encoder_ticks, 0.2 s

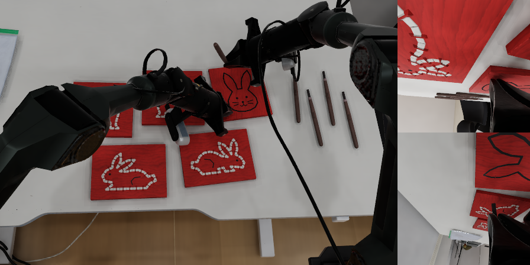R joints 1 141 -91 53 45 45, 467 -163 97, 14 58 -80, -98 -4 -20, 7. L joints -43 160 -114 -56 23 -102, 378 -159 26, 14 -63 -76, 95 29 -7, 0. Camera 0 -5 851, 37 -10 -92, -4 -100 9
2063,3656,1016,2653,2558,2559,7,1554,3866,753,1410,2315,888,0

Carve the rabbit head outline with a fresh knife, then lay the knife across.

2065,3654,1009,2636,2569,2430,0,1555,3870,747,1435,2318,863,0
